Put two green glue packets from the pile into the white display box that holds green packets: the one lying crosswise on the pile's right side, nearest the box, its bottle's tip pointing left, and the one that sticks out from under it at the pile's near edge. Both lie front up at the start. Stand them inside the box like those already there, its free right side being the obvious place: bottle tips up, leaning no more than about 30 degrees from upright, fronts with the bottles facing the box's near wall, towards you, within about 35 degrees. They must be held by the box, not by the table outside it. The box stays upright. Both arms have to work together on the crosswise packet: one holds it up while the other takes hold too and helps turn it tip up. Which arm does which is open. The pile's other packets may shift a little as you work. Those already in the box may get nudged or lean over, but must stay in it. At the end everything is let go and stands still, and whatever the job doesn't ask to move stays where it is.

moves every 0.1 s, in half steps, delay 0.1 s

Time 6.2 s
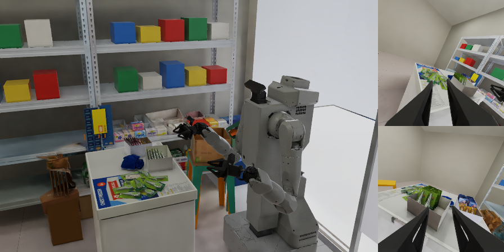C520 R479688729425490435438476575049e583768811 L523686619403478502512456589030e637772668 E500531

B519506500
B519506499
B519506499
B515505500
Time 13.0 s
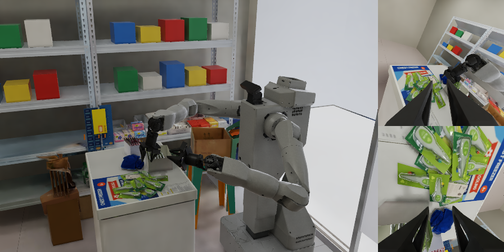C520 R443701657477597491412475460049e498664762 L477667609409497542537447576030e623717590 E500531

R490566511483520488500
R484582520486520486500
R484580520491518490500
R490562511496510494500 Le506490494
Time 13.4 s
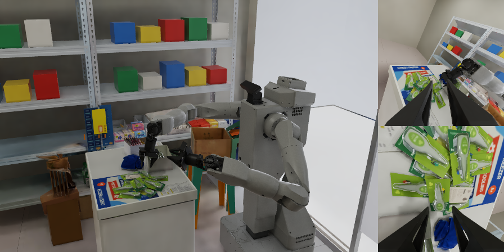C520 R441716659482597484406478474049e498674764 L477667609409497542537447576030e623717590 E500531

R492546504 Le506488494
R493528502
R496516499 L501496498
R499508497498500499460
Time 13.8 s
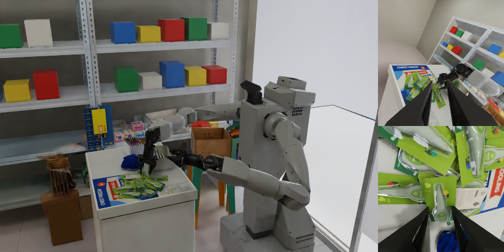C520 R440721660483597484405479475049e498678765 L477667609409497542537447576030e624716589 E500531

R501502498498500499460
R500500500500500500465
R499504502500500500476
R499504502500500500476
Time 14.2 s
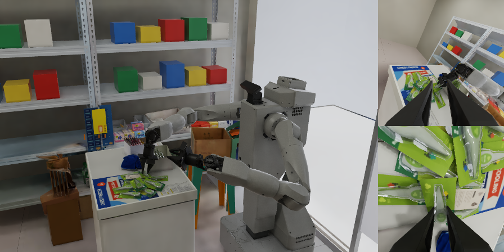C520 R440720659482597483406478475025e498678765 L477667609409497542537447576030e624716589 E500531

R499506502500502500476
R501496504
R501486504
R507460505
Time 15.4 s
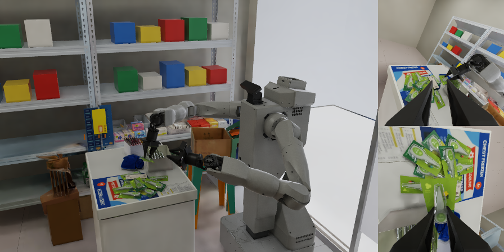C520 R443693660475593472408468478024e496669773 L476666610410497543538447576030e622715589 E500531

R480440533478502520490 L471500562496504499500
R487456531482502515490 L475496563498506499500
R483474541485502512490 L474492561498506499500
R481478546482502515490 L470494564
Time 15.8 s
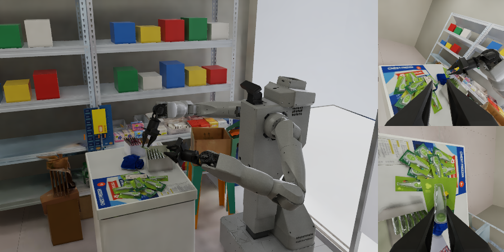C520 R439681664463584460413454484024e496672783 L471666621411499545539448576030e616717591 E500531

R483484551482502515490 L469492567496504501500
R479486556482502515490 L469492574497508501500
R479482556482502515490 L468492571498506499500
R483486553483502513490 L469490567498504499500
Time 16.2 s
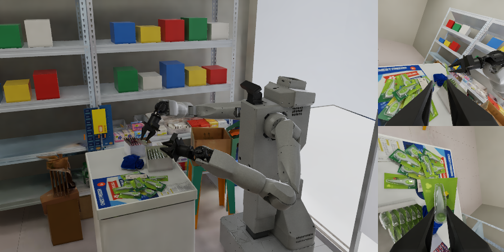C520 R436676673454573449419442492024e497679794 L465665633412500548541450576030e607718595 E500531

R481488551483502513490 L468490569496506499500
R484488550482502515490 L468494571496506499500
R485490546484502513490 L466490569
R489496536488500509490 L466492569498504499500
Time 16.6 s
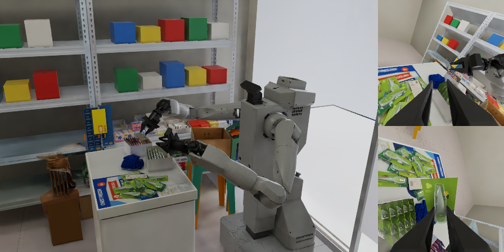C520 R433671681446560441425433501024e499686803 L459664646413502550543451576030e597719600 E500531

R493498525492500505490 L468494571496506499500
R495498519494500504490 L469492567496506499500
R498500512e503498516 L481492540
R497500508 L484494532
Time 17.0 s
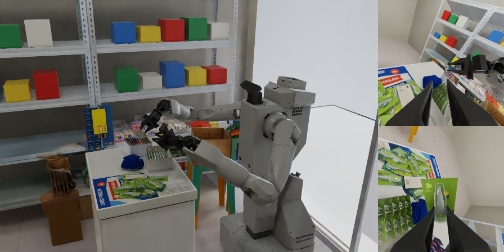C520 R432671685445555437427432504024e500689808 L454663659416504554545452575030e589718604 E500531

R498500506 L482500532498502499500e480486503
R499496504 L481500534e480482503
R499496504 L485492531
R499496504 L490488522
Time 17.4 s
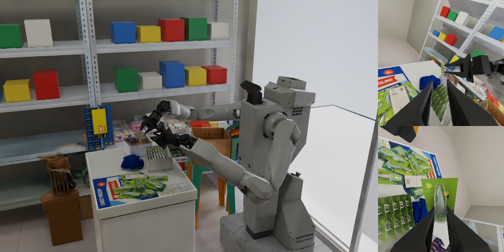C520 R432673685445556438427432503024e501689809 L451664664416505554546453575030e585717605 E500531

L489496517500502500500
L491500518
L490502516
L493500519e492486499
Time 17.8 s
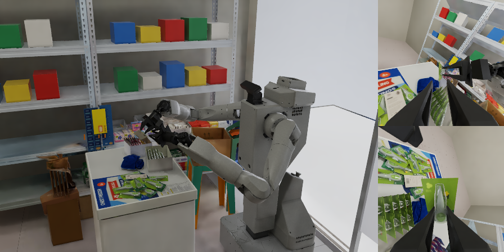C520 R432672686445556438427432503024e501689809 L449663668416505555546453575030e583716607 E500531

L493500519498502499500e491484497
L494496511
L496494499
hold
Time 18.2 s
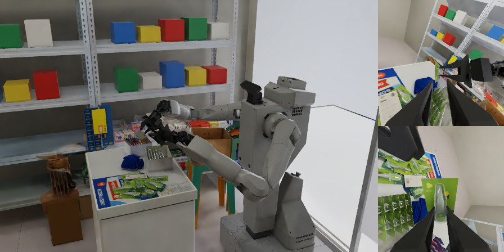C520 R432672686445556438427432503024e501689809 L448663670417505556547453575030e581715607 E500531

hold
hold
L490502503501502498500
L483504506501504496500
L465504515505510493500
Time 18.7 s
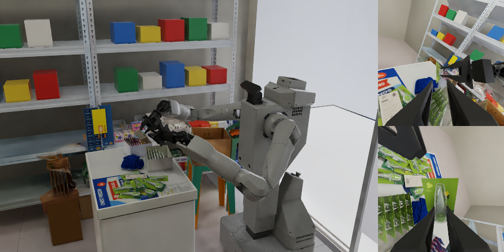C520 R432672686445556438427432503024e501689809 L447663669417506556546452575030e579714608 E500531

L456506529508516490500
L448508532506514489500
L451502535505512493500e453466523
L464498529503508497500e468470512
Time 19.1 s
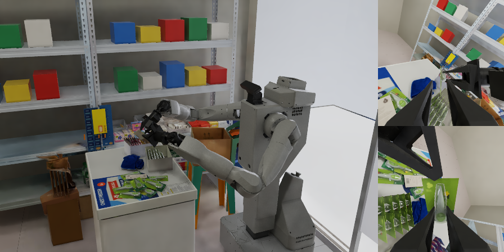C520 R432672686445556438427432503024e501689809 L437667675424510565550446567030e572710612 E500531

L476492519
L487492506
L494498506
L497502503500500500471
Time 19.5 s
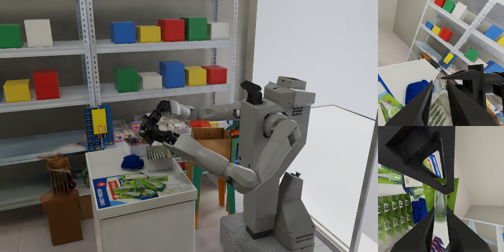C520 R432672686445556438427432503024e501689809 L435665677425509565551445566030e569707613 E500531

L499502504500500500471e502484488
L497502501500498500485e504480484
R504496495 L497502497498498499492
R502496494e499488502 L498500495498498499492
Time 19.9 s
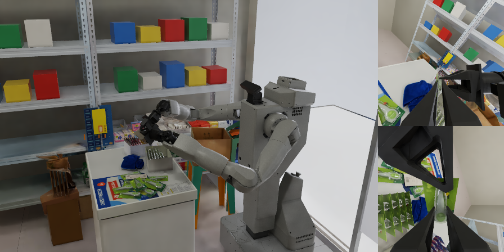C520 R432673687445556438427432504024e501689810 L435665678425508566552446566009e569706612 E500531

R502498494e499488504 L497504497500498500492
R502492501495502502490 L497502501496500501492
R504498501491504501490 L498500506491502501492
R502496505480508501490 L498498510481508499492
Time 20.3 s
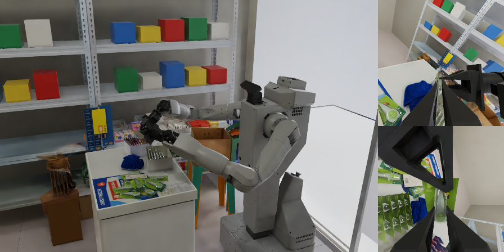C520 R432672686443554438427432507024e501691810 L435664678426509566553448567009e568703611 E500531

R504500508474512501490 L497494514472512501492e487434484
R505498508468514501490 L498494516466514500492e485420482
R508498507465514502490 L500486517463514502492
R509498505463514502490 L501488515461514501492
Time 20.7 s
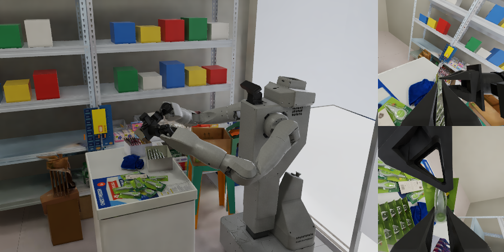C520 R432670689437540434430434527024e505703811 L435661682432522570560463571009e566692610 E500531

R507504505464514500490 L500494517462514499492
R507508505464514500490 L498498516462514499492e486410497
R507504505464514500490e533572484 L498498516462514499492e488404498
R508500503463514502490e533568480 L502492518461514501492e488402504
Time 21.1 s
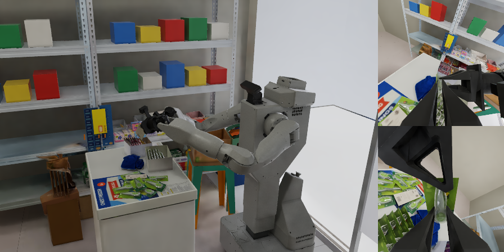C520 R433671690430523433434444550024e511718807 L435660686439538569568480571009e562677610 E500531

R507490505464514504490 L502484518461514503492e486402510
R506488506463516503490 L500482517461514503492
R507492505463516502490 L501490515459514502492
R508498503466514500490e536554464 L501496515463512502492
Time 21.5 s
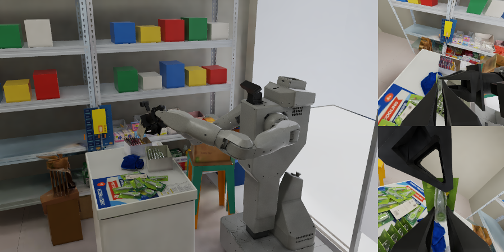C520 R434669692422505438442457569024e519731801 L436657691445554564576499565009e560661612 E500531

R508498501470512502490e532546469 L501498515466512500492e492418523
R506496500478508503527 L500500511475508499492e498430518
R504494499484506503527 L499496504480504501492
R514494503493502502524 L500496500489502500492
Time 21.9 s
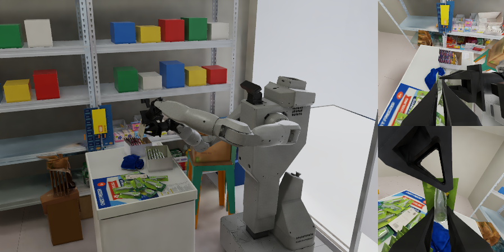C520 R435667693418493443448469579045e524739796 L435657693448564556579512560009e558650616 E500531

R516508508499500497506 L506498502
R531512520 L504500499e507480498
R542522530e516506555 L506500502e507478498
R532520541511494498500e505484585 L515498512498506499492
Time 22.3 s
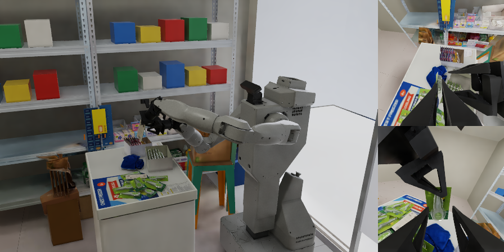C520 R442666697419492442447470579050e526739802 L435659693449566555580511560009e558646617 E500531

R511516553520492503500 L525500520495510496492
R483514558524492504500 L542520532490516492492
R469508555526490503500 L551530542484520490492
R468504546525490503500 L553530543485520488492
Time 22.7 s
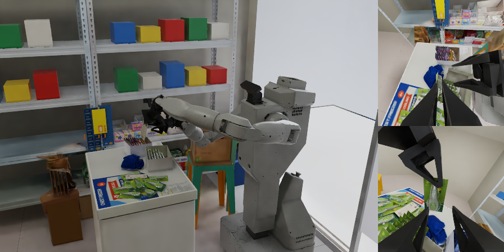C520 R442667706424498436442459570050e526734816 L442661697456571556585512551009e559643617 E500531

R464500546522492504500 L549526546487518489492
R468506542522490504500e488428579 L553526547486520491492
R465510543524488504500e490428575 L556532546484520490492
R458502557524492504500 L562538552487522484492e491494514
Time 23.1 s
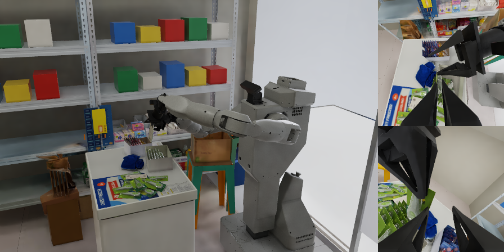C520 R440669710433506426435448555050e523723829 L449666703464578550590515541008e558640619 E500531

R443494569523498506500 L572544565488526481492e485502518
R433492573523504508500 L578552567492526476492
R418492589526504511500 L583556564498524471492
R402482607529506515500 L587556564500524470492
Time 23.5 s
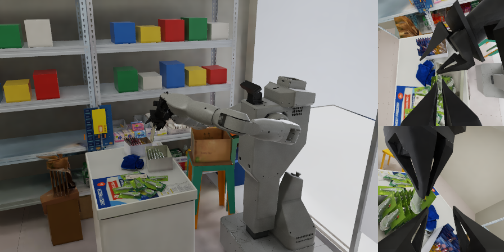C520 R437671716446520418429437531052e522710840 L455670710472584545594515530009e557639622 E500531

R400472600516518514500 L581544557502522471492
R434476582516504508500 L530524528499508491492
R473498544526482505500 L496508494e496510499
R455516558533484503500 L500506489e499512496
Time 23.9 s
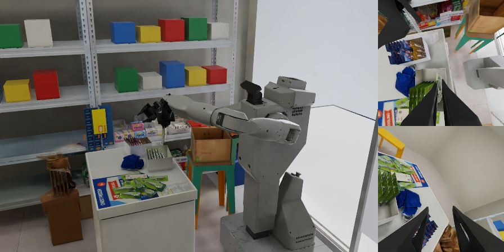C520 R426666729445525420435427522051e521701845 L463674718482586547597508522009e555639623 E500531

R450494569526492505500 L499510491
R464482553518494504500 L502512494
R473486539514494503500 L501504498
R476500532512494502500
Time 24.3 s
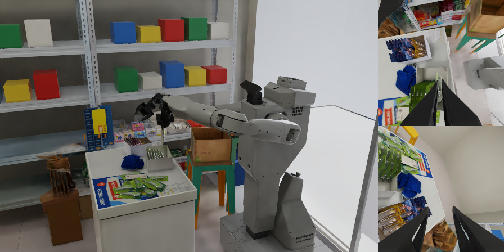C520 R419665739449535421437422506051e520695846 L462676716482586547597507524008e555640623 E500531

R479504529510496502500
R482506525509496499500
R486504522509498499500
R485500518506500500500
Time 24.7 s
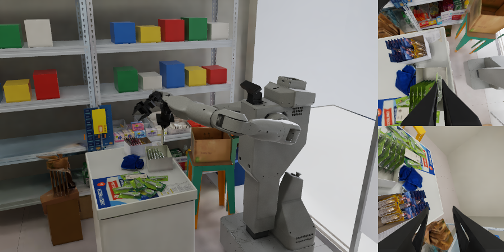C520 R416667742452541422437422497051e519693846 L463676716483586547597506524008e555640623 E500531

R488500517504498499500
R488500517504498499500
R484504520506498500500
R491504512
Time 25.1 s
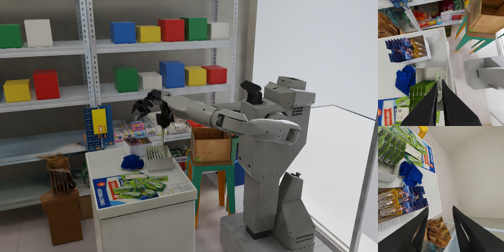C520 R415666745454543423439421492051e518691846 L463676716483586547597506524008e555640623 E500531

R493504508
R496506505
R497506503
R497506503
R497506503
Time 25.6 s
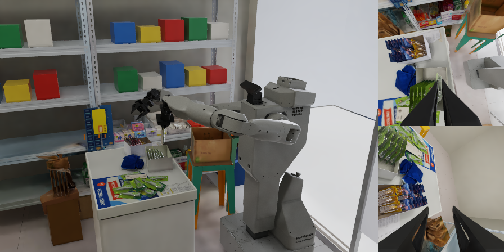C520 R414666746454544423439421492051e518691845 L463675716483586547597506524008e555640623 E500531

R497504503
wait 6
L503514499502500501492
L504530499504498499492
L506556496
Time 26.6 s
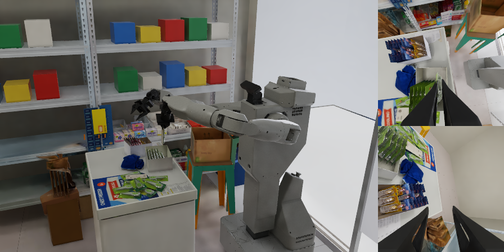C520 R414666746454544423439421492051e518691845 L463678716482586549597507524009e555643622 E500531

L506576496
L505558498
L505558498e498546489
L503564497e498552487
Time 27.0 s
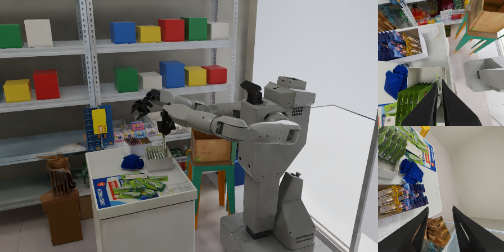C520 R414666746454544423439421492051e518691845 L464688716483586549597505524009e555649619 E500531

L503552497
L506550496
L503542499
L503530499
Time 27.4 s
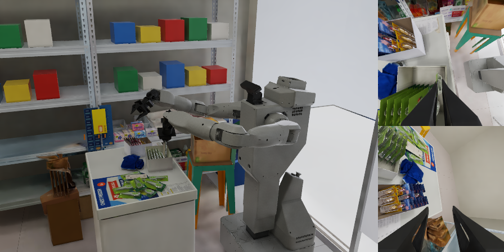C520 R414666746454544423439421492051e518691845 L464698716483585549597505524009e555656618 E500531

L503524499
L499514497502500501514
L497508497502500501512
L497506497500500500510
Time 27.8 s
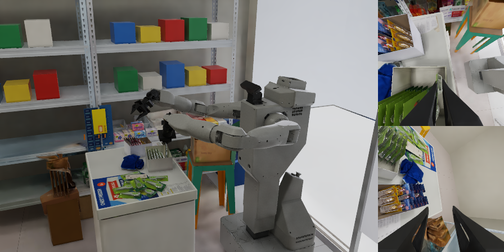C520 R414666746454544423439421492051e518691845 L465701716483585550597505524019e555657618 E500531

L496504499
L497492497
L499484496
L502464490
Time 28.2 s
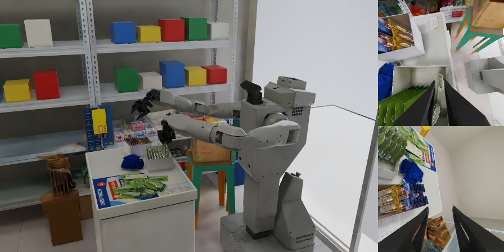C520 R414666746454544423439421492051e518691845 L464700715483585550597505524019e555657617 E500531

L502446488
L502426482e511470493
L501412479e513464494
L502406477
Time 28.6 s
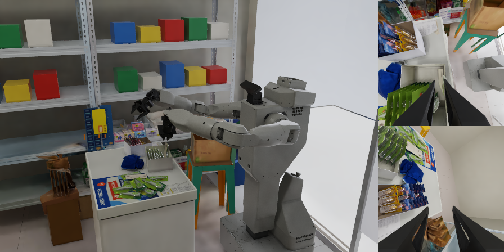C520 R414666746454544423439421492051e518691845 L466686713484585550597504523019e557650617 E500531

L503402475
L500422481
L498442487
L500474494
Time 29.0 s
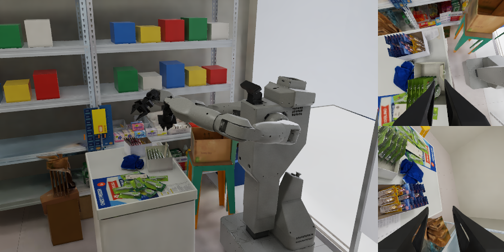C520 R414666746454544423439421492051e518691845 L466672710483585550597506523019e559644617 E500531

L501494496
hold
hold
R503502486504498499494 L500502487504496499511
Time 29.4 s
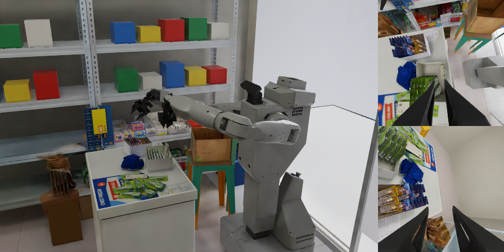C520 R414666746454544423439421492051e517690845 L466671710483585550597506524019e560644616 E500531

R506504472508494501494 L502502477508494501511
R508506448514488503500 L501504456516488502506
R512508426518482502500 L503504439521486501500
R511506428518484504500 L503506439519486500500e542528449
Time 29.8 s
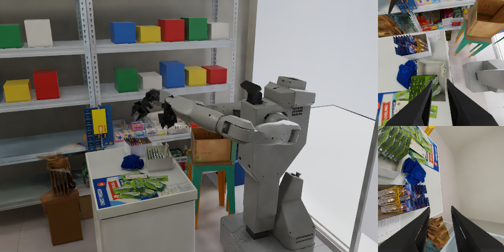C520 R415669739458552425439423480045e514690840 L467670704479580557596504529029e564647610 E500531

R512500426515484505500 L501506439518486502500e545524451
R513504428518484504500 L502500441522486504500
R511504429520484503500 L505496444524488504500
R514504420519482505500 L504508436523486502500
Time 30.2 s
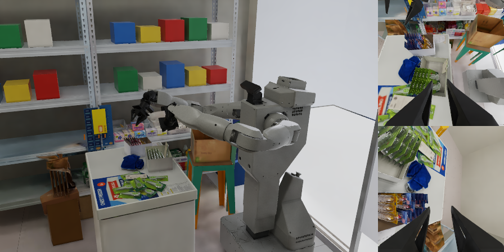C520 R417672724466562429445426462045e507687828 L467670691471568567592501539029e574655600 E500531

R513502417519482505500 L503510433521484501500e552528457
R513504422519482505500 L505506438523486502500e552522461
R513504422519482505500 L503496437522486504500
R514504420520482503500e473488422 L503496437522486504500
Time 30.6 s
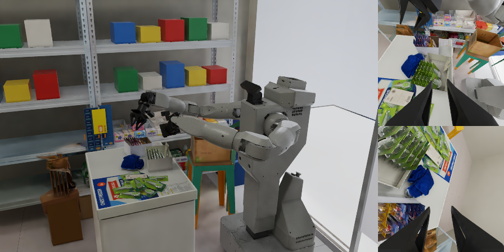C520 R419674710472571436452432445045e502684815 L468669680463556574588495548029e583661593 E500531

R513504422520484503500e476488419 L503506437521486501500
R515508416518482504500 L503510437521486501500
R515506418519482505500 L503508437523486502500
R513508422520484503500 L505502438523486502500
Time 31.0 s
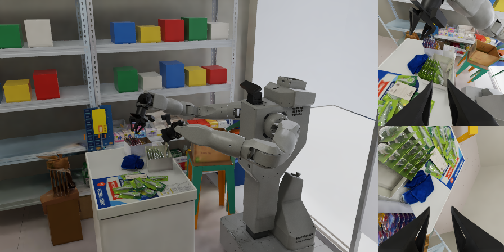C520 R422677696477580444460440431045e498681801 L468670668455544578583489554029e592667587 E500531

R518506421520482503500 L504504436523484502500
R520506420522480504500 L504504436523484502500
R518508428520482503500 L503506439523486502500
R529514432520482503500 L502506435523486502500
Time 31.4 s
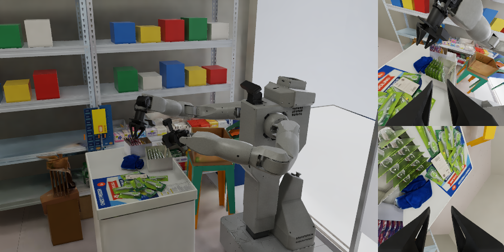C520 R424679684481586453469449420045e496677788 L469669658448532579579482559029e600672584 E500531

R539522440523480502500 L504504431525484503500
R535524451519484500500 L504506437521486501500
R539526452519484500500e501476462 L504508436521486501500
R544532456521480501500e502472465 L502502435523484502500
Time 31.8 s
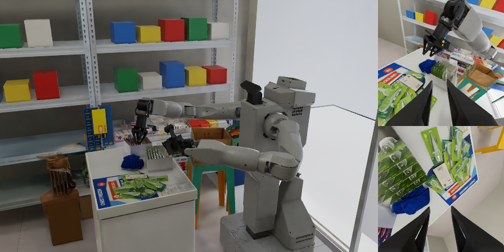C520 R431686674486592464479462410045e496674778 L470669646440518578573473562029e607677582 E500531

R538520465518482502500 L502502441521486501500e532532493
R540516459518484502500 L504506442519486500500e532532495
R545528457522482499500 L503512439523486502500
R544530456520482499500e505472457 L502518448519488500500
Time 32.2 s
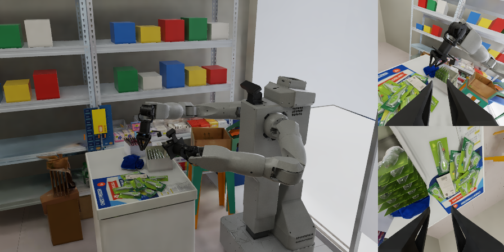C520 R439690668489597477490476404045e497670771 L471667635433504574569465564029e613681580 E500531

R547532451519482500500e507466456 L502512460513490500500
R542528460523482502500 L501502473508492501500
R538512460516482502500 L502494482506496500500
R538516460515484501500 L502498490
